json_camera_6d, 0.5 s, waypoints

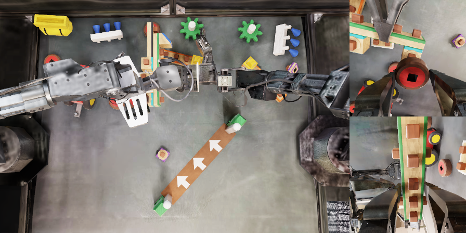R -42 -92 754, -100 3 9, 9 14 99, 31. L -92 -43 707, 11 11 99, 29 95 -14, 51. Camera 861, -1 -12 -99
{"right": {"position": [-0.042, -0.092, 0.754], "rotation": [-0.014, -0.990, 0.139, 0.092, 0.137, 0.986], "gripper": 0.031}, "left": {"position": [-0.092, -0.043, 0.707], "rotation": [0.950, -0.304, -0.070, 0.293, 0.946, -0.136], "gripper": 0.051}}

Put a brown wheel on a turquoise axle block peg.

{"right": {"position": [-0.042, -0.092, 0.749], "rotation": [-0.020, -0.991, 0.130, 0.081, 0.128, 0.988], "gripper": 0.000}, "left": {"position": [-0.075, -0.046, 0.703], "rotation": [0.953, -0.289, -0.091, 0.276, 0.952, -0.134], "gripper": 0.011}}
